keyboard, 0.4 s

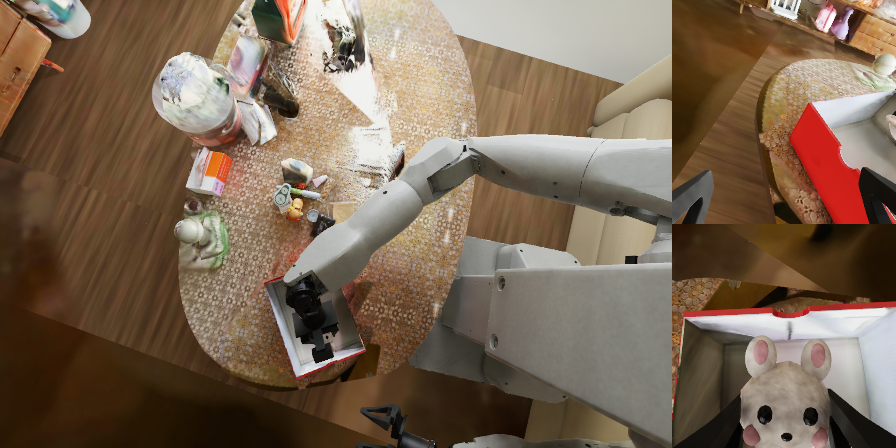R -31 833 -154, 22 76 -61, -95 1 -32, 47. L 64 795 -353, -91 35 21, 11 -29 95, 89. Camera 980, 0 99 16, 100 0 0

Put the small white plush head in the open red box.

R> f2 s10 q2 x7
